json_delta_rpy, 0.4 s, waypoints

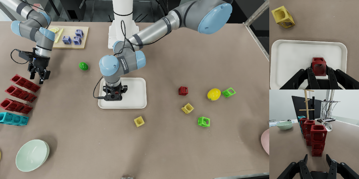R 426 -568 37, 71 -42 -57, -50 -86 0, 72. L 529 -57 31, -1 0 -100, -1 -100 0, 45. Camera 804 10 700, -41 7 -91, 5 100 5

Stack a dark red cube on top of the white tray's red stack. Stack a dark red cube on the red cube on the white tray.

{"right": {"position": {"x": -8.9, "y": 4.0, "z": 8.0}, "rotation": {"roll": 0.1, "pitch": 0.0, "yaw": 0.0}}, "left": {"position": {"x": -0.7, "y": 0.0, "z": -1.8}, "rotation": {"roll": 0.0, "pitch": -0.1, "yaw": 0.0}, "grip": 0.70}}
